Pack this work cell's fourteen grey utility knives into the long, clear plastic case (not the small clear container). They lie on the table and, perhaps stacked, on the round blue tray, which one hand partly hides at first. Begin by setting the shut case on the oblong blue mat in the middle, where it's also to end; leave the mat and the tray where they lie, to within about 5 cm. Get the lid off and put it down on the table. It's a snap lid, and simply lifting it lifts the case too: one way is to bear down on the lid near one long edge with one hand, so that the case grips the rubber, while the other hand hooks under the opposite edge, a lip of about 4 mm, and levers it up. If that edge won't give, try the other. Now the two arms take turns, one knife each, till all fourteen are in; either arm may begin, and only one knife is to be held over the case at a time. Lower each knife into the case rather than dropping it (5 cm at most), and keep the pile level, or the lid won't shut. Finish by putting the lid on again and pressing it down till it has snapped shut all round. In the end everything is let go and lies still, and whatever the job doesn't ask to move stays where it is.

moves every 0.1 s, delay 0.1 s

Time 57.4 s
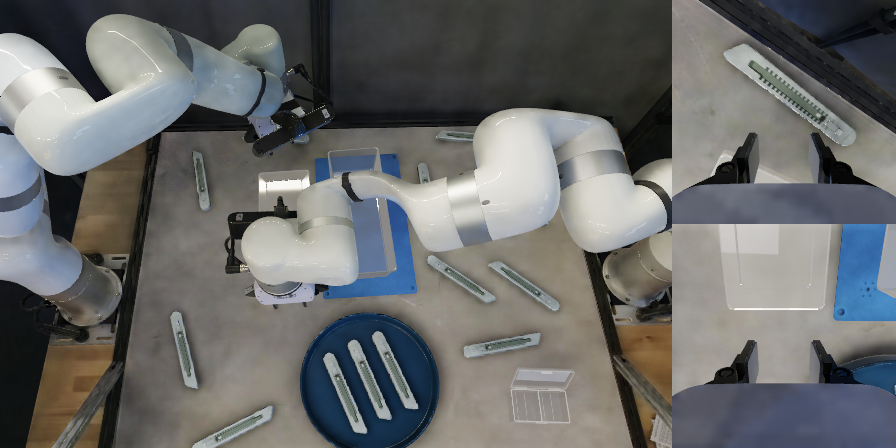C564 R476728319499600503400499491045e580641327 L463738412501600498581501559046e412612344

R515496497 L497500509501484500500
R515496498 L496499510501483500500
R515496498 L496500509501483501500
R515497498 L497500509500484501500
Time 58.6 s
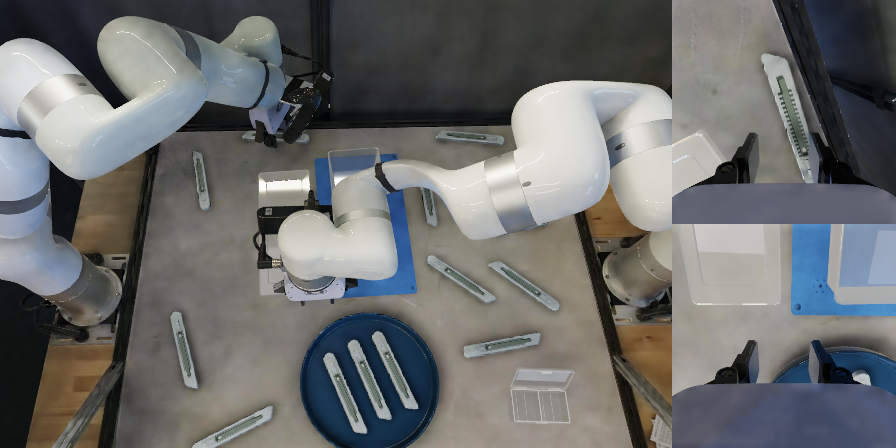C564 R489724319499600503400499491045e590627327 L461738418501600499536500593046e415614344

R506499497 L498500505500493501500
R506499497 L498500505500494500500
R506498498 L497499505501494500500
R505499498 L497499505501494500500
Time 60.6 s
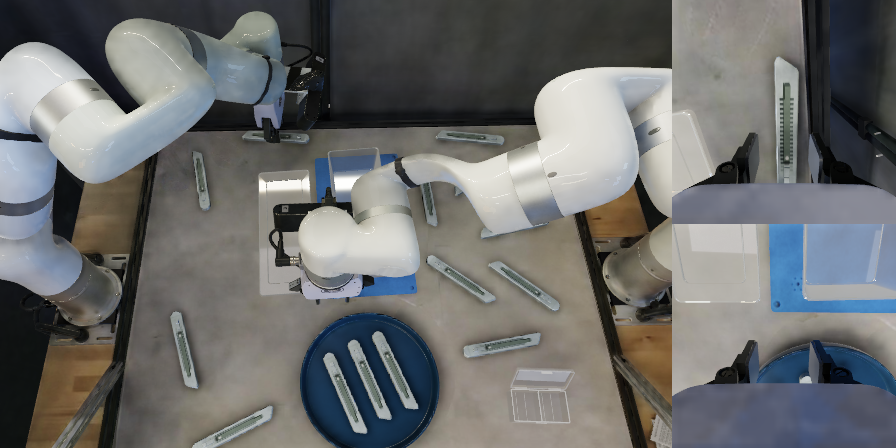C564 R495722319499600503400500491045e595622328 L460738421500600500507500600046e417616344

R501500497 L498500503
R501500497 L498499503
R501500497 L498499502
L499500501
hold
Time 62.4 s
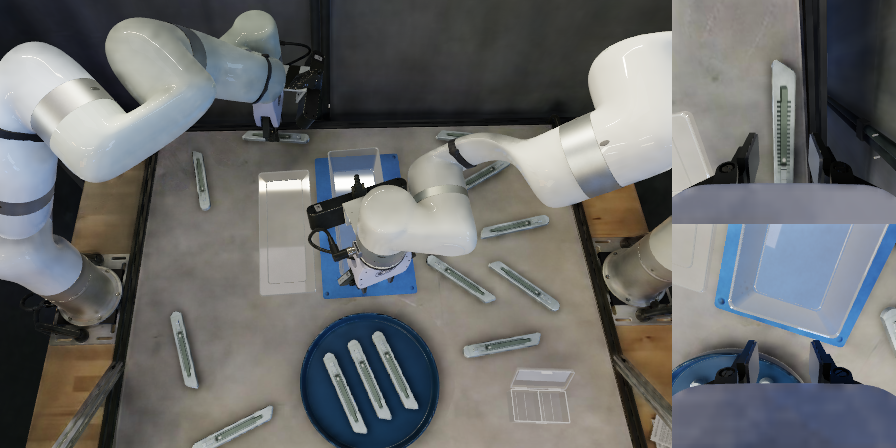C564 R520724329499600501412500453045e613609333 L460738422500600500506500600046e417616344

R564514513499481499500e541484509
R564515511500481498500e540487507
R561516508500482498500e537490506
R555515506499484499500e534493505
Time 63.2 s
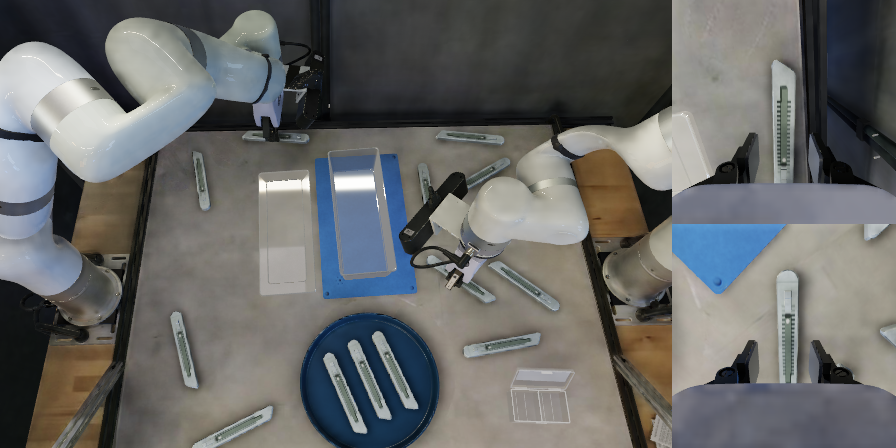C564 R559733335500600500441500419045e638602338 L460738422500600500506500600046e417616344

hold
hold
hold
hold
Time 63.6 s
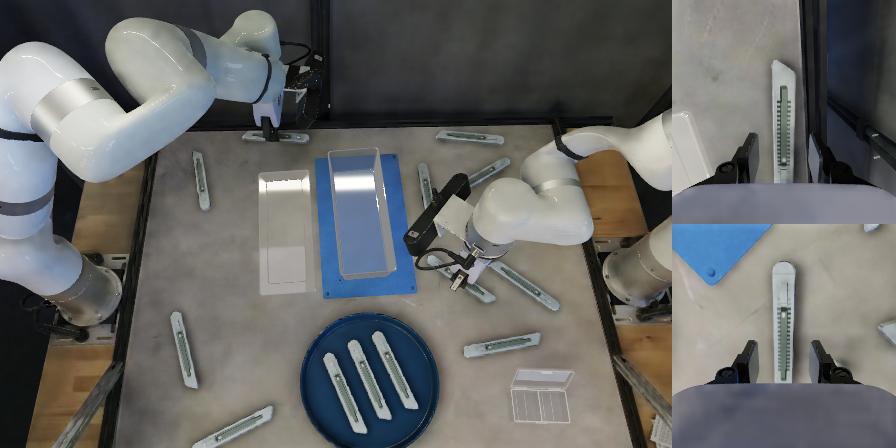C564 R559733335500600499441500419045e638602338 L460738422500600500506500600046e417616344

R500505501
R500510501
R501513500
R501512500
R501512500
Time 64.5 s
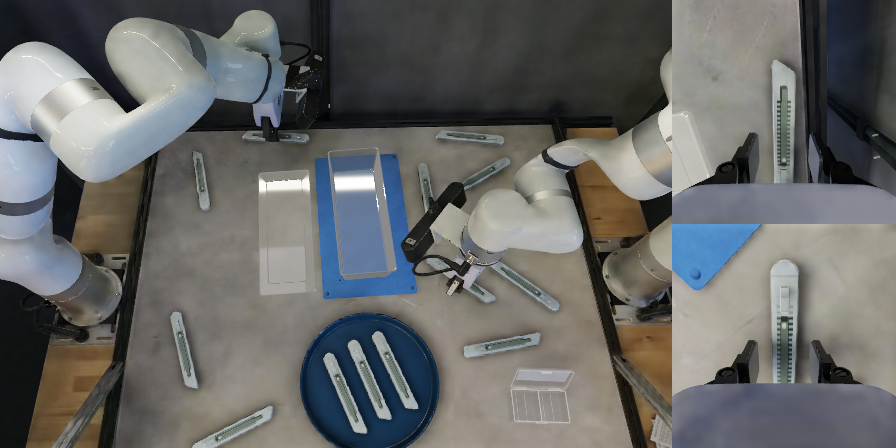C564 R559742335500600499441499419045e630603337 L460738422500600500506500600046e417616344

R501503500500500500460
R500501500500500500467
R500500500500500500479
R500500500500500500479
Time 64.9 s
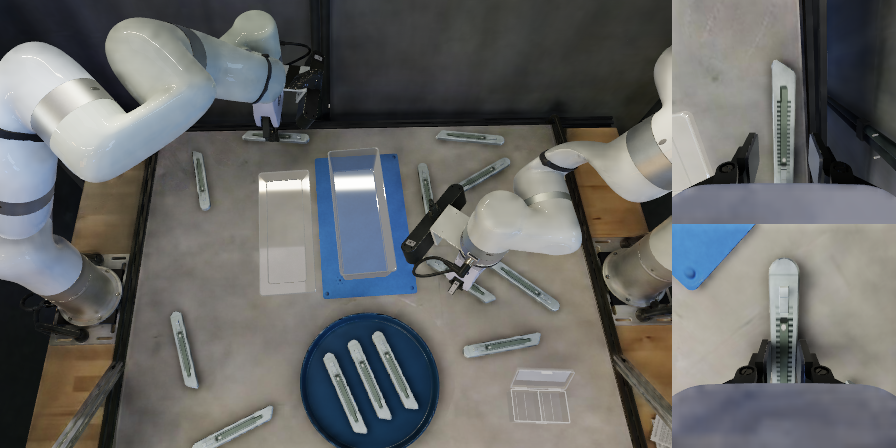C564 R559743335500600499441499419022e630603337 L460738422500600500506500600046e417616344

R500500500500500500479
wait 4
R500495501
R500489500
R499486500
R498486500
R498486500
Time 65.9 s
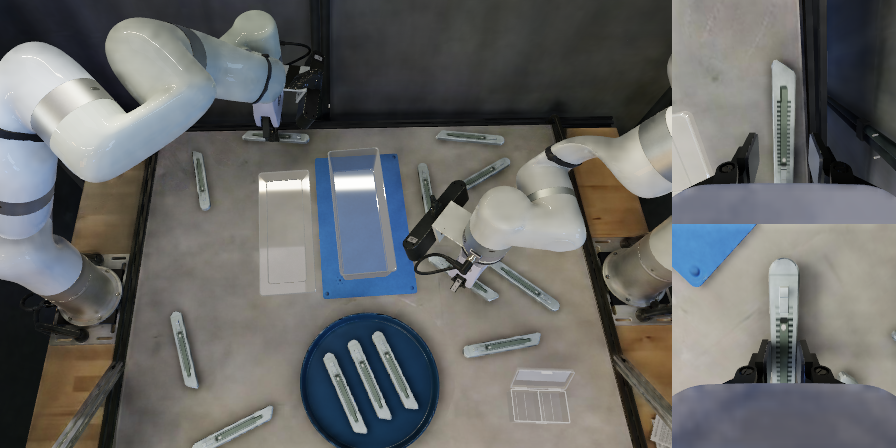C564 R560739335501600499441500420022e633603337 L460738422500600500506500600046e417616344

R498486500
R498486500
R498486499
R498485499
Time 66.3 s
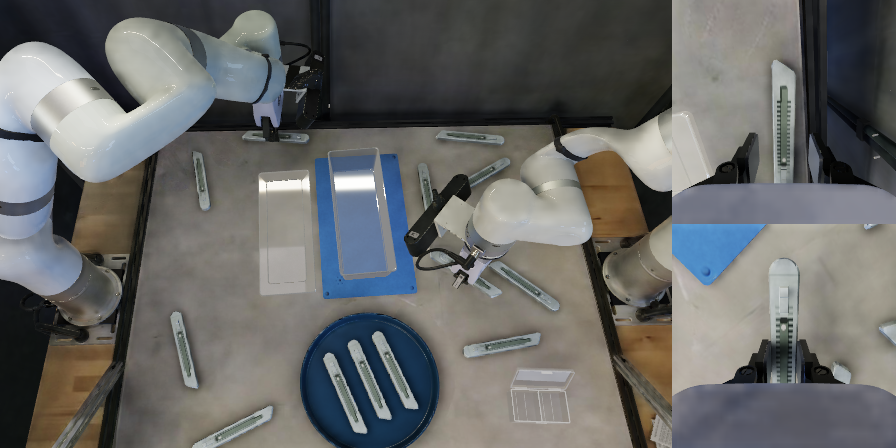C564 R560734335501600499441500420022e638602338 L460738422500600500506500600046e417616344

R498485500
R498491500
R498497499
hold
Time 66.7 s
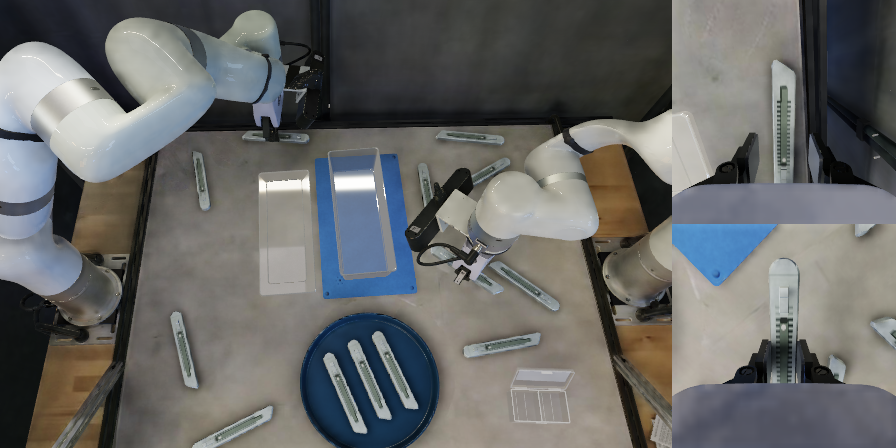C564 R559730335500600499441500420022e642602338 L460738422500600500506500600046e417616344

hold
R493498502500503500490e496500500
R474493507499510502490e485501499
R449487516498519505490e473503499
R430482526498526507490e462505501
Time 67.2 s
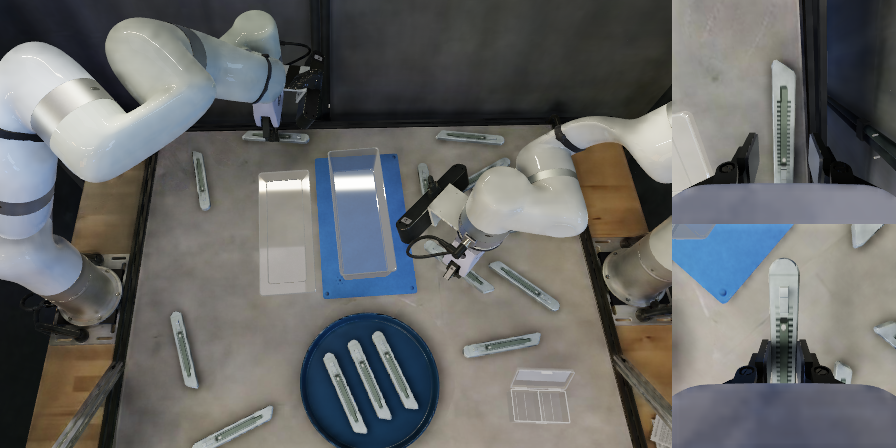C564 R552728337498600498432498427022e637602338 L460738422500600500506500600046e417616344

R420481534497530508490e456509503
R417481541496532509490e454513507
R422484545496530509490e456515510
R432486543496526508490e461516511
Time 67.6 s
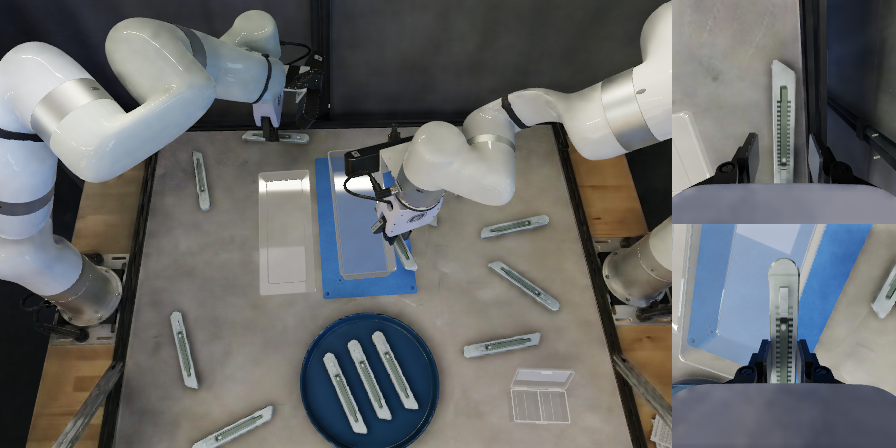C564 R521722352486599497408486465022e621606340 L460738422500600500506500600046e417616344

R448490536497520507490e470514509
R468493523498512505490e482509506
R488497509499505502490e493504503
R497499502
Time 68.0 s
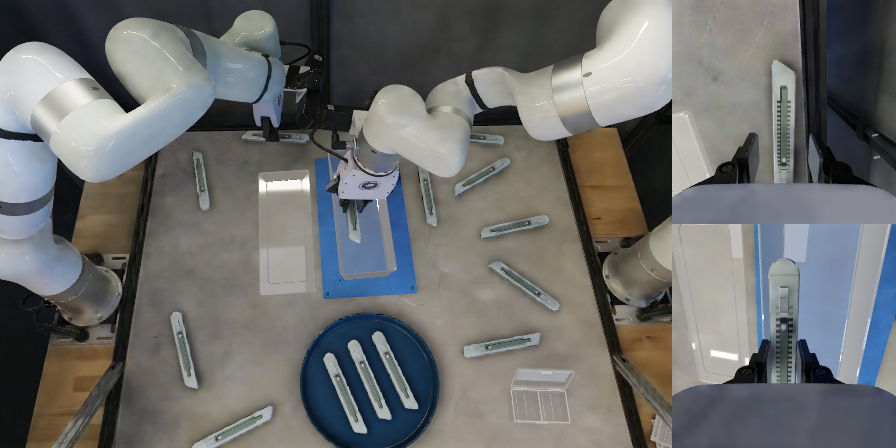C564 R503718364477597497403477490022e610611343 L460738422500600500506500600046e417616344

hold
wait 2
R499505500
R499511500
R501515500
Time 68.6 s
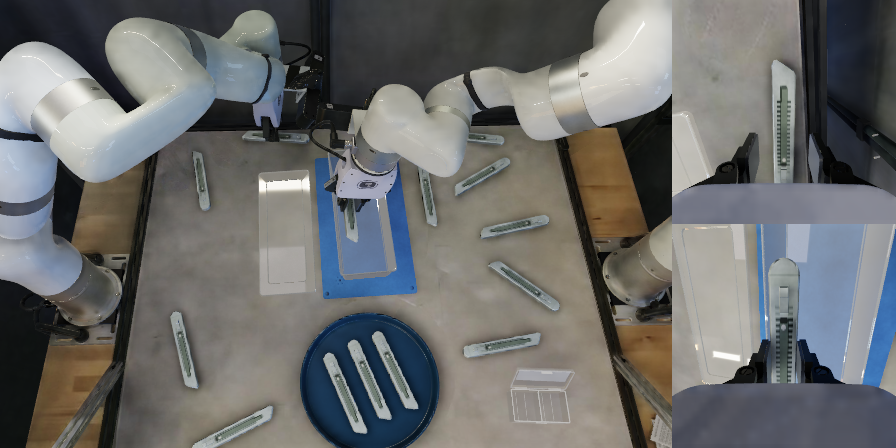C564 R503719364477597497403477490022e609611343 L460738422500600500506500600046e417616344

R502516499
R501516499 L500504500
R501516499 L500508500
R501515500 L500511500
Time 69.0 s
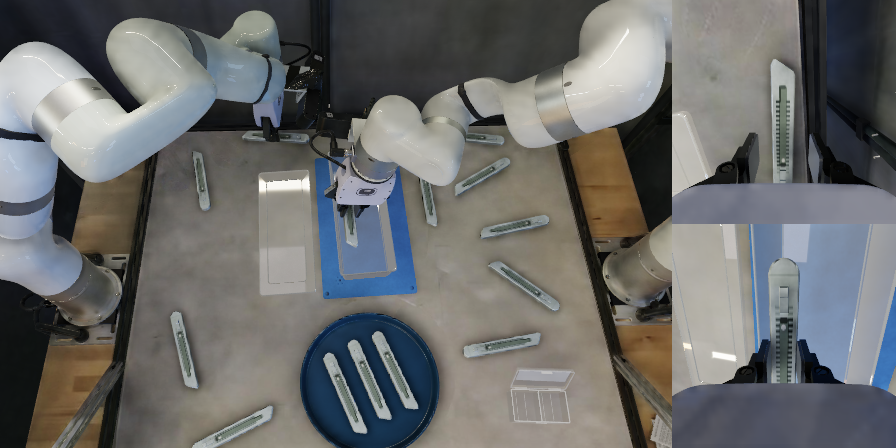C564 R503726364477597497403477490022e606613344 L460739422500600500506500600046e418616344

R501515500 L500511499
R501515500 L500511500
R502516499 L500510500
R502516499 L500506500500499500460
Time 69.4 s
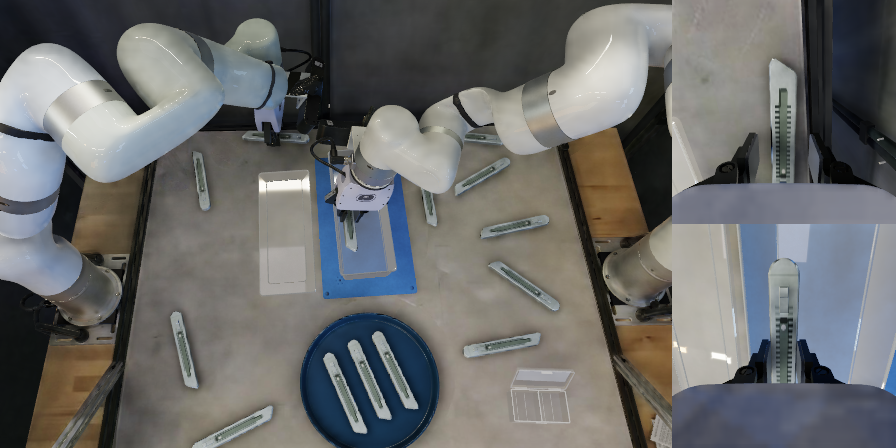C564 R503732364477597497403477490022e603615344 L460743422500600500506500600046e420618345

R501516499 L501502499500499500460
R501515500 L500500500500500500466
R501515500 L500500500500500500479
R501508500500500499514 L500500500500500500479
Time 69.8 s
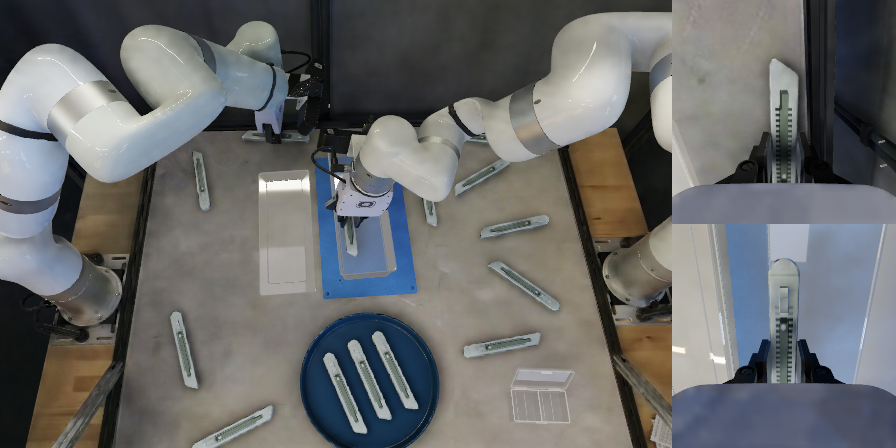C564 R503737364477597497403477490022e600617345 L460744422500600500506500600022e420618346

R502503499 L500500500500500500479
L500495500
R500500501500500501495 L500489500
R501495501500500501492 L501485500
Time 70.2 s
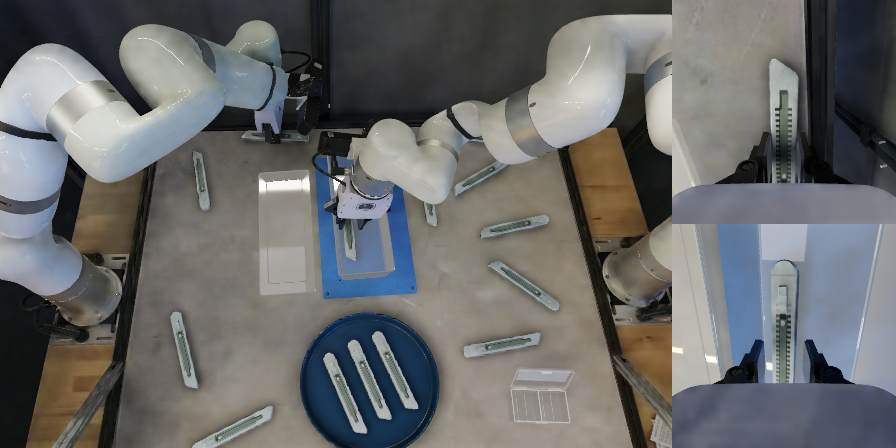C564 R503739364477597497403477490033e600617345 L459742422499600500505500600022e419618345

R502490500500500500493 L501485501
R500487500 L501486501
R500487500 L500486501
R500487501 L501485501
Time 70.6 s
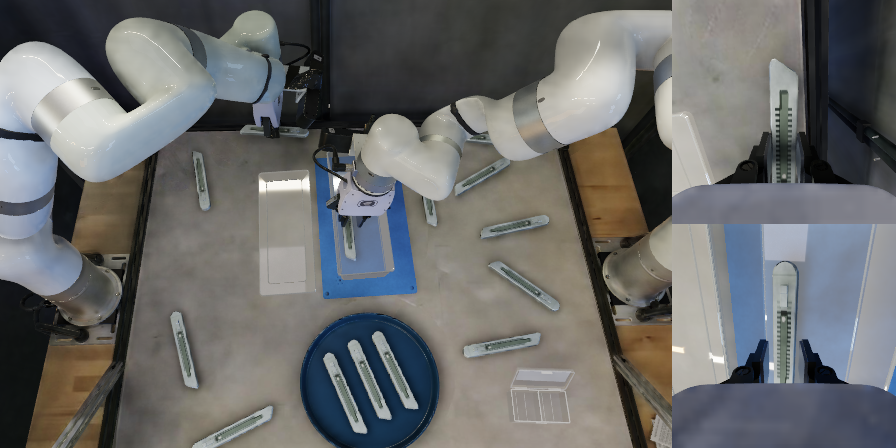C564 R504735364478597497403477490026e602616344 L459736422499600500505500600022e417615344

R500487501 L501485501
R500487501 L501485501
R499487500 L501485501
R499487500 L501485501
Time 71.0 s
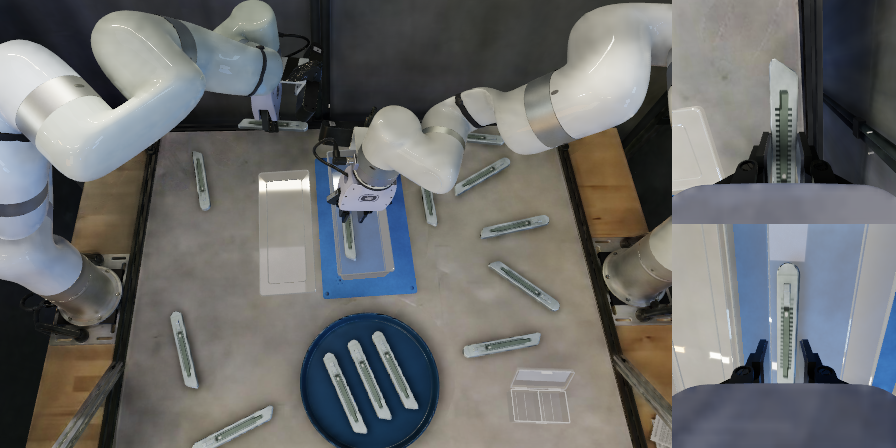C564 R504730364478597497403477490026e605614344 L459731422499600500505500600022e414613342

R500487501 L501485501
R500487501 L501485501
R500487501 L501485501
R499492500 L501491501
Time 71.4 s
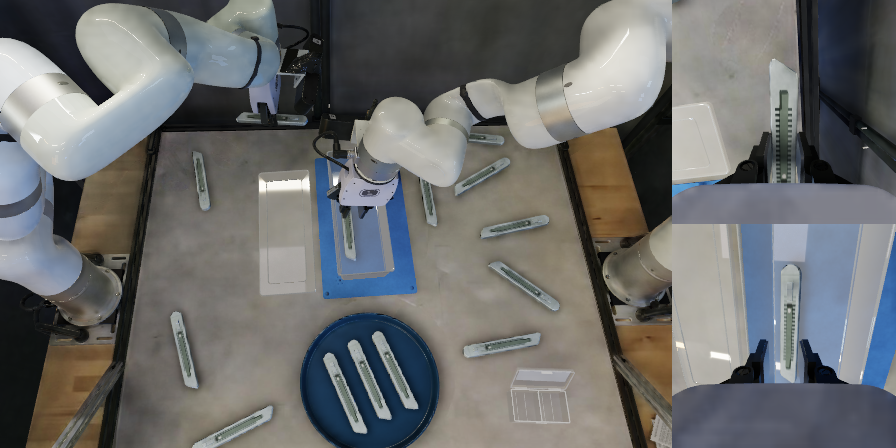C564 R504725364478597497403477490026e607613344 L459726422499600500505500600022e412612342

R499496501 L501496501
R500500500
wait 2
R511500512501500499500e505497503
R539501537501501495500e518491508
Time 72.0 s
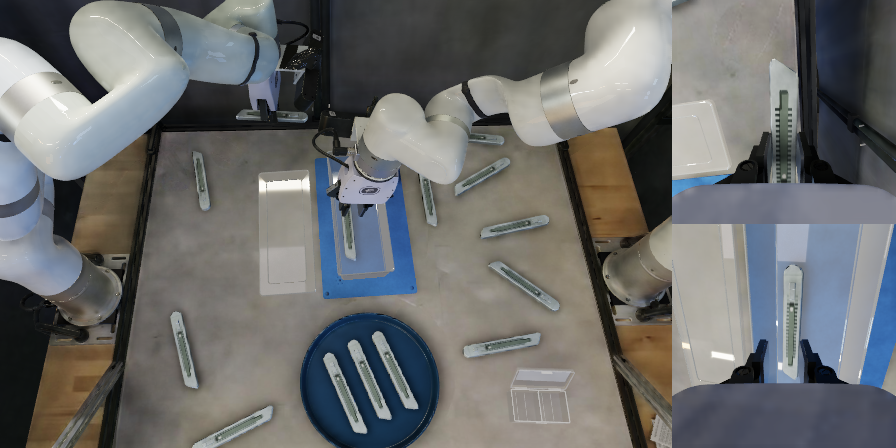C564 R505724364477597497403477489026e609611344 L460724422500600500505500600022e411611341

R573502560501502491500e533485512
R593504565501503490500e541483510
R590506549500502491500e539486504
R563506526499501494500e527491500
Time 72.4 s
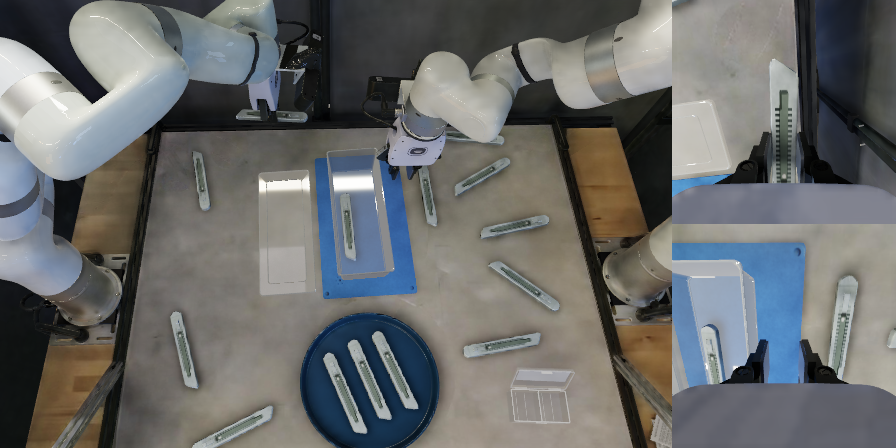C564 R534724387489599500401489490026e620607347 L460724422500600500505500600022e411611341

R527503508e511497499
R505501499
hold
hold
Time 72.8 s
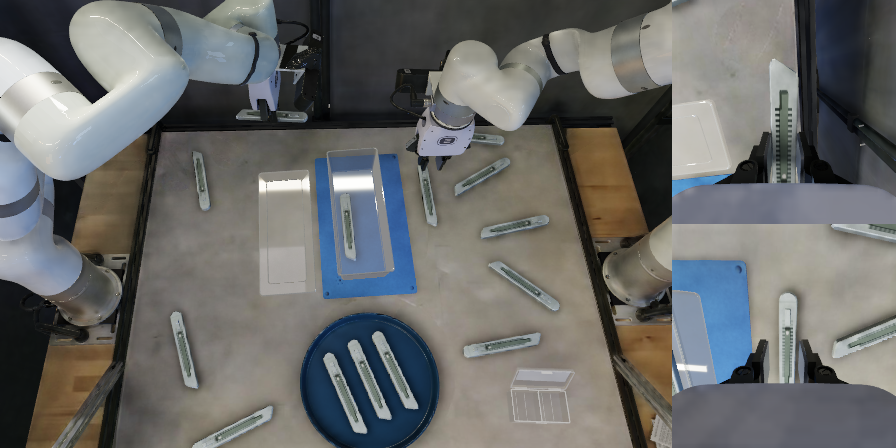C564 R545725391493600499401493491026e626605347 L460724422500600500505500600022e411611341

hold
L504501498500503500490e500500500
L515502491501510499490e501500499
L529503482502520498490e502500497
L542504470502530498490e502500496
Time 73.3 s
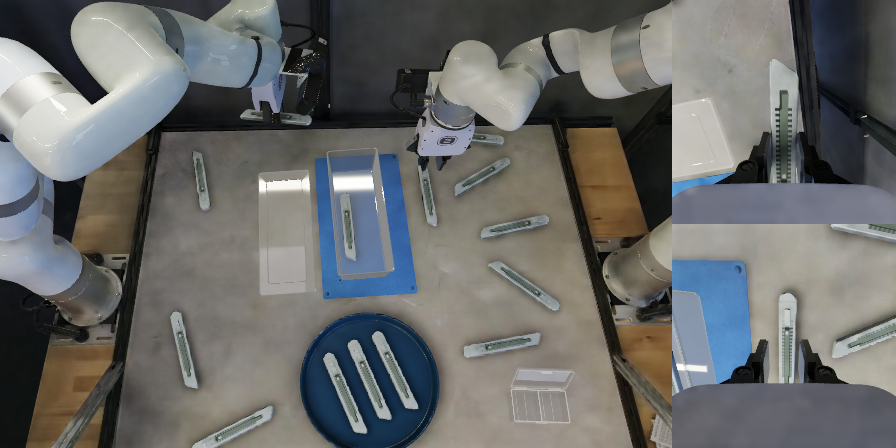C564 R545726391493600499401493491026e626605347 L464724420501600501516498599022e411611341

L552504460502536497490e503500496
L559502452503540495490e502500495
L561500446504542495490e502500494
L559498440504542494490e502500494
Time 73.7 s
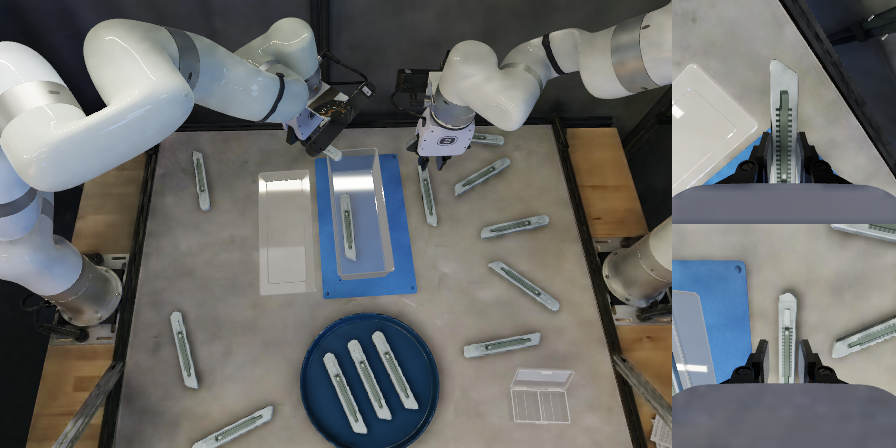C564 R545726391493600499401493491026e626605347 L485725405507600505566492575022e412611339

L556495437504541494490e501500494
L548493440504537494490e501499494
L540492446504531494490e501499495
L528493457503523496490e500499496
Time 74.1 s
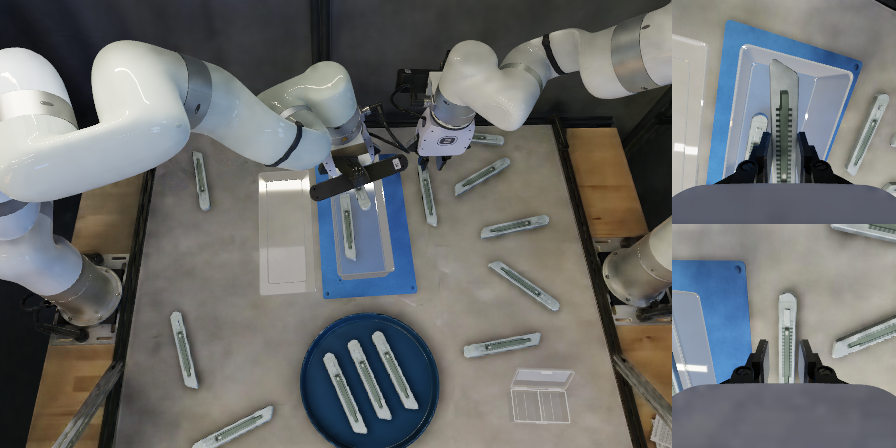C564 R545726391493600499401493491026e626605347 L509723379520598504596480521022e412611336

L516496472501514497490e500500498
L507499490500505499490e500500499
hold
hold
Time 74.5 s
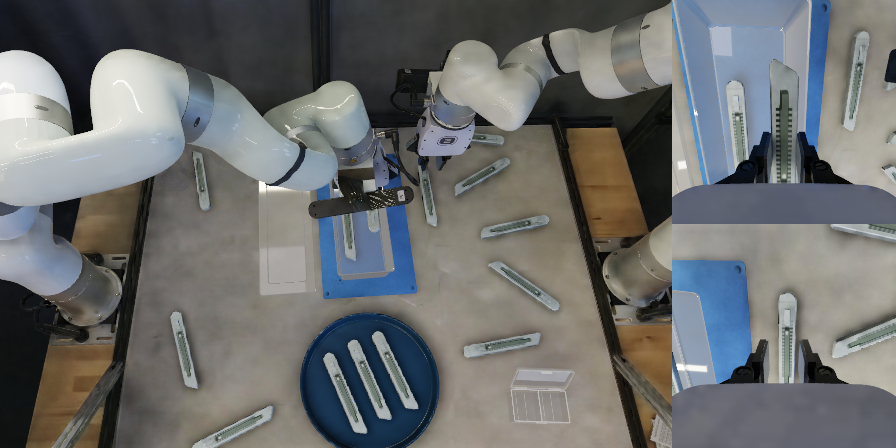C564 R545726391493600499401493491026e626605347 L513722372522597502597478509022e412611336

hold
hold
L499506500
L500512500
L499516499
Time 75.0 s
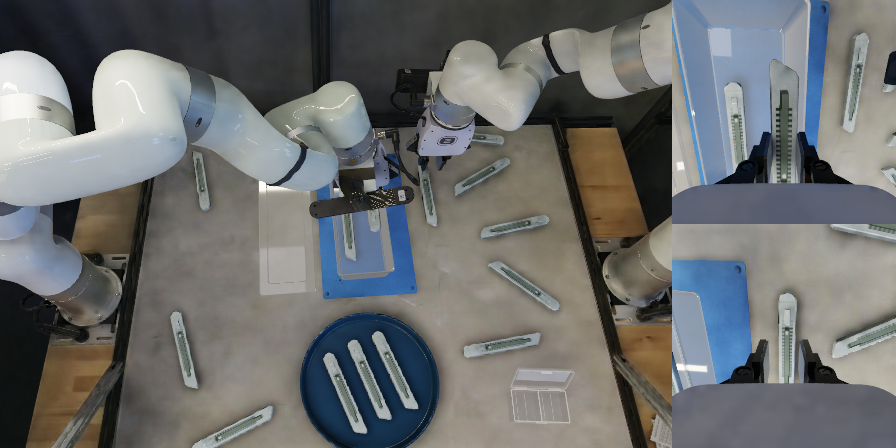C564 R545726391493600499401493491026e626605347 L513723372522597503597477509022e413611336

L499516499
R500505500500500500514 L499515500
R500510500500500500514 L499516500
R501514499500500499510 L499516500
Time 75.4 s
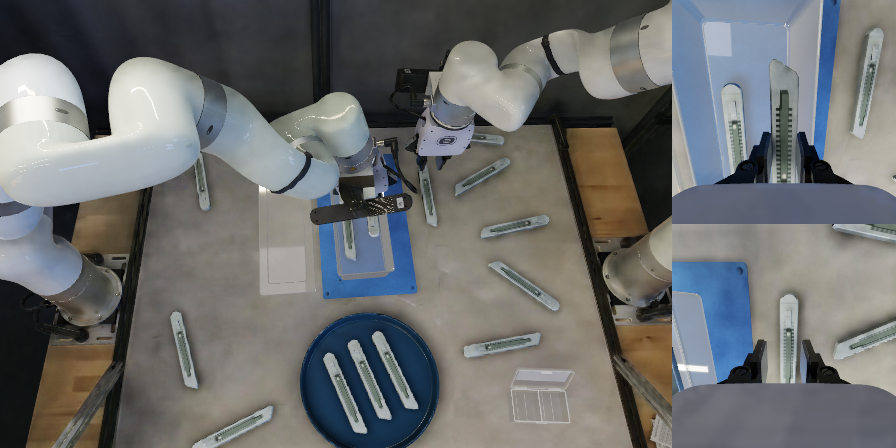C564 R545727392492600499401492491037e625605348 L514729372522597503597477509022e416613337

R501514499 L499516499
R501514499 L499515499
R501514500 L499515499
R501514499 L499516499
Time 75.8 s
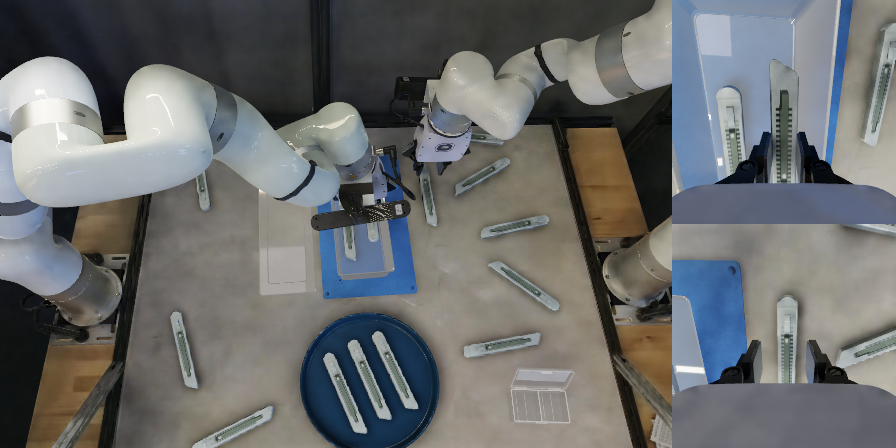C564 R545732392493600499401492491039e622606349 L513735372522597503597478509022e419615338

R501514499 L499516500
R501514499 L498510500500500500514
R501514499 L498503500
R501513499
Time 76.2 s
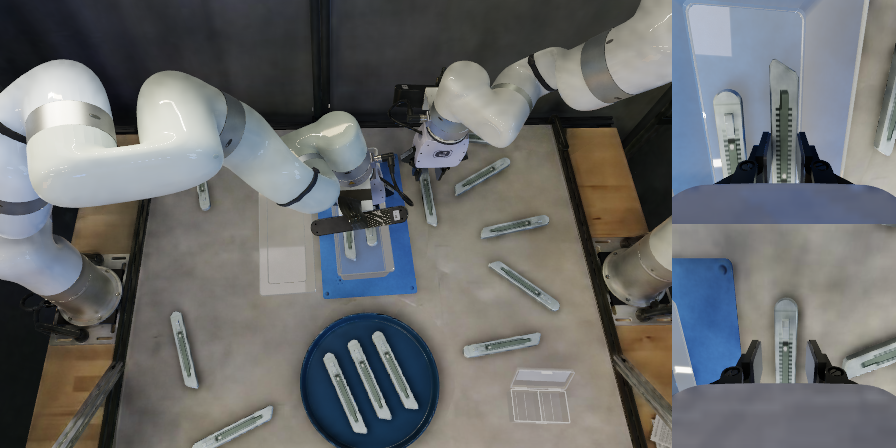C564 R545738392493600499401492491039e618608351 L513740372522597503597478509031e421617338

R501512499 L500499499500500500495
R501511499 L500494499500500500492
R500512499 L500489500500500500493
R500507500500500500461 L500487501
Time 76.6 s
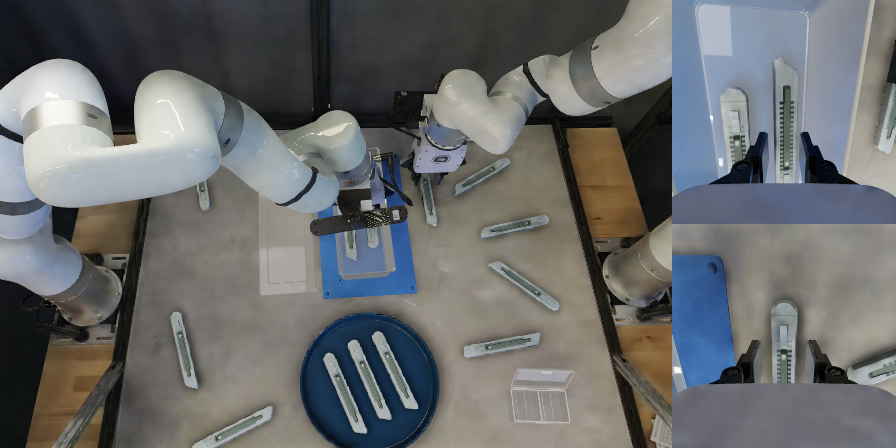C564 R545742391493600499401493491039e616609352 L513737372522598502597478509027e420616338

R501503500500500500461 L500486501
R500500500500500500473 L500486500
R500500499499500500479 L500486500
R500500500500500500479 L500487500
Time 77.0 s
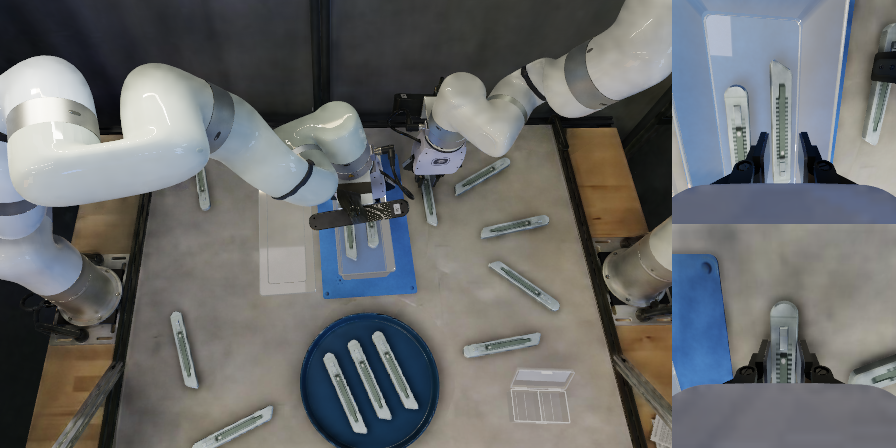C564 R545743391493600499401493491022e615610352 L513733372522597502597478509026e417614337

R500500500500500500479 L500487500
L500492500
R500495500 L500491500
R499490500 L499489500
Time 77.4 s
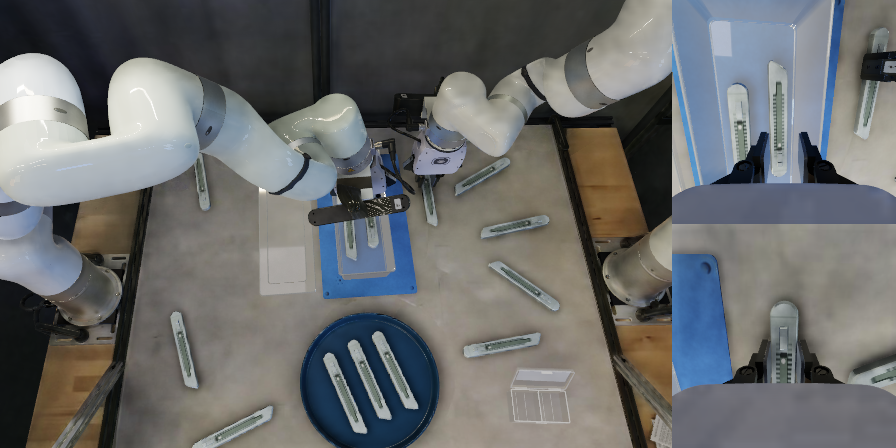C564 R545743391493600499401493491022e615609352 L512729372522597503597478509026e415612336

R499486500 L501486500
R499486501 L501486500
R499486501 L500486500
R499487501 L500486501
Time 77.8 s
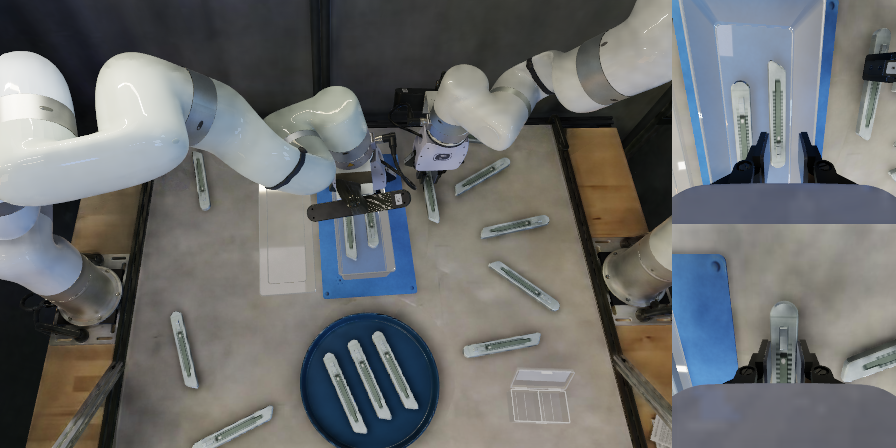C564 R546738391493600498401493491022e619608351 L512723372522598502597478509026e412611336

R499486501 L500486501
R499486501 L501486500
R499491501 L501491500
R499497501 L501496500
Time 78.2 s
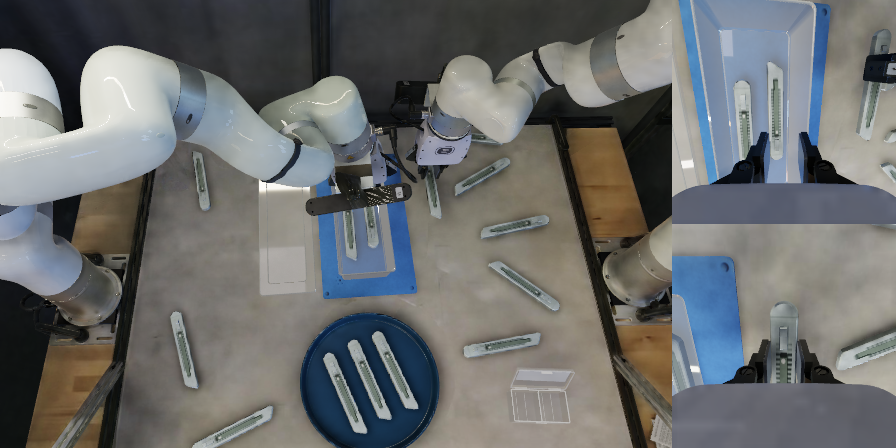C564 R545733391493600499401492491022e621607349 L512718372522597503597477509026e410610335

hold
hold
L501501497e500500499
L502502487499499501500e501500497
L505504473498498502500e503501495
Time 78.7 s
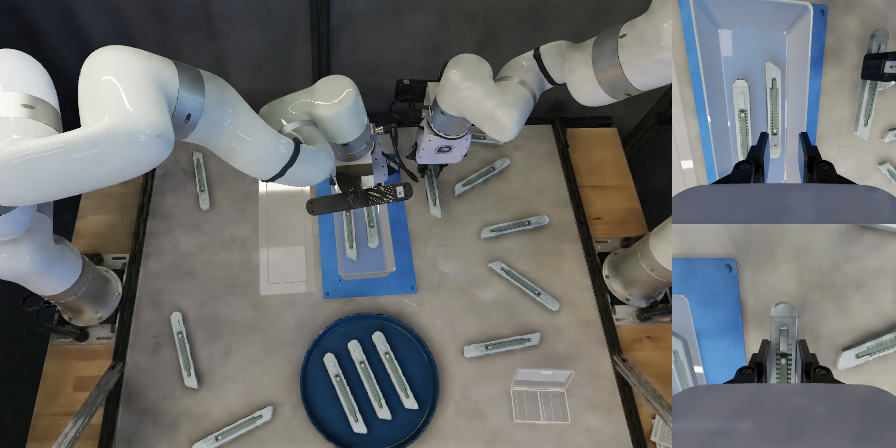C564 R545733391493600499401492491022e622606349 L512718370522598502597478511026e410610334

L507507459497497502500e505502492
L507508447497496503500e506502489
L505510438497496505500e506502486
L503511431497496505500e507503484
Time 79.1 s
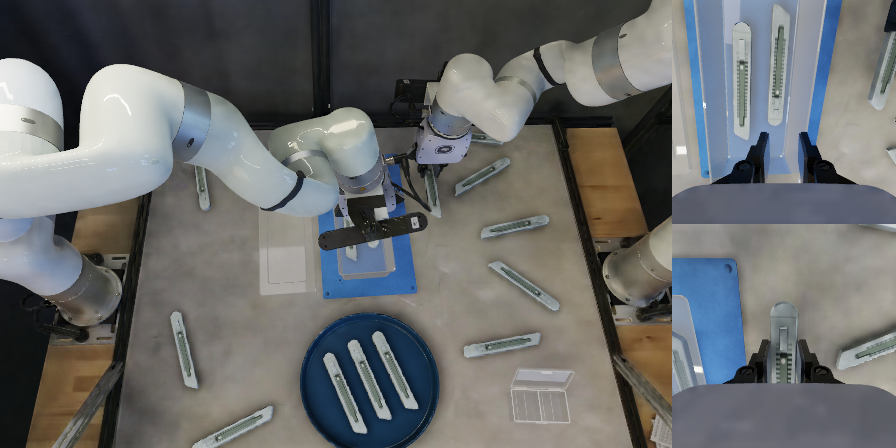C564 R545733391493600499401493491022e622606349 L515721353518598500597482518026e412610331

L500511427497495505500e506503483
L495511425498495505500e505503482
L491510425499495505500e504503480
L487510425499495506500e503503480
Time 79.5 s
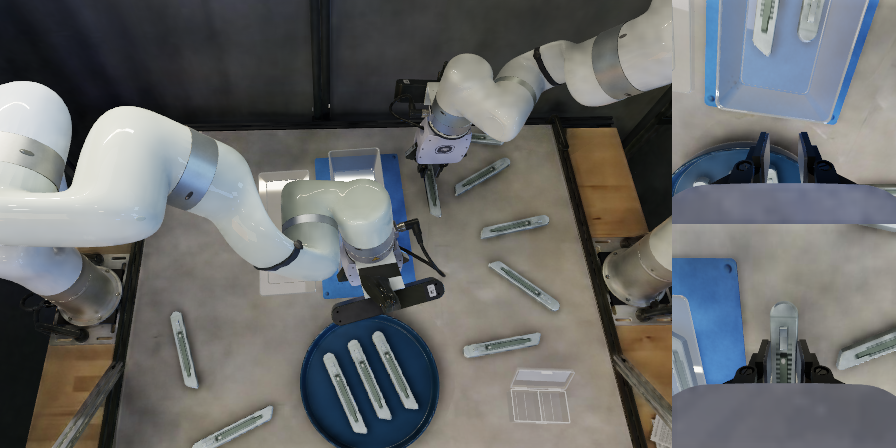C564 R545733391493600499401493491022e622606349 L514725324511599498595490528026e414611324

L484510429500495505500e503503481
L482509436501495504500e501503482
L480508442501496504500e500503482
L481507451501496504500e500503484
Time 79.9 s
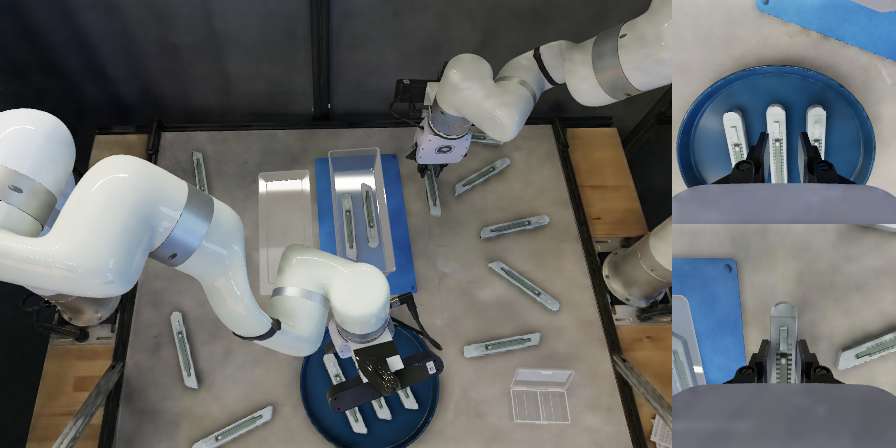C564 R545733391493600499401493491022e622606349 L507729296504600499593497538026e415612316

L483506461501497503500e500502488
L487504472501498502500e499501491
L492503483e499501495
L498501493e500500498
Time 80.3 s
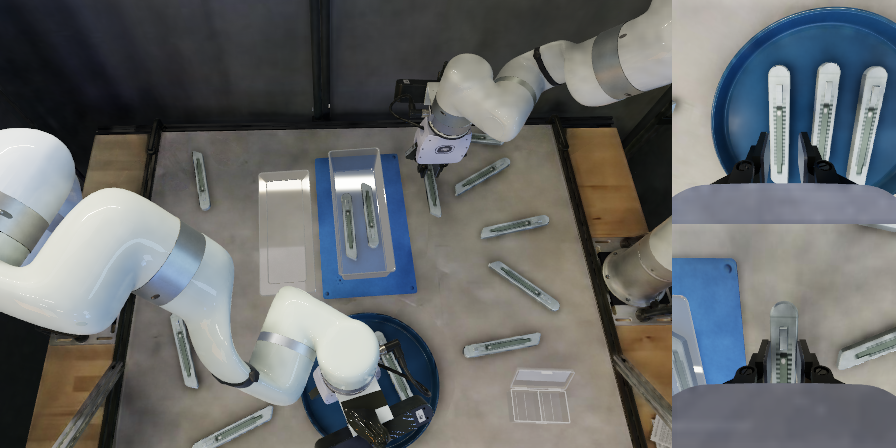C564 R545733391493600499401493491022e622606349 L500731281500600500591500542026e415613312

hold
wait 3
R494498499e497501500
R478492494500500499490e491503500
R459483487500499498490e483506500
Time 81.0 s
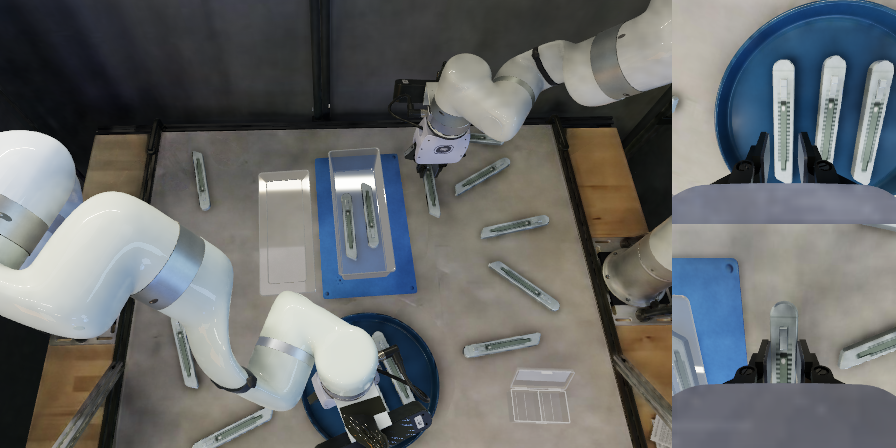C564 R544732391494600499401493492022e620607349 L501731280500600500591500542026e415613311

R443475480500498498490e478509500
R436471474501499498490e474511498
R437470469e474512496
R445471468501498499490e477512495
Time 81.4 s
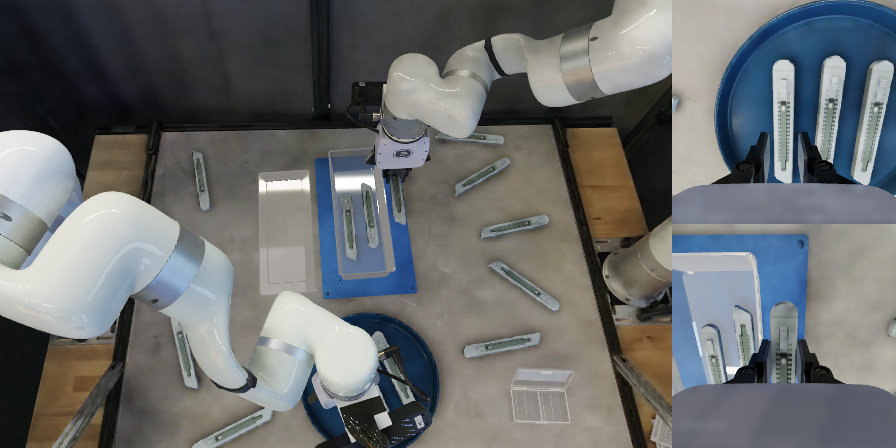C564 R523723381498600498400498492022e612610349 L501731280500600500591500542026e415613311

R458476473e481510495
R472484482e488507496
R489492493e496502499
R498498499
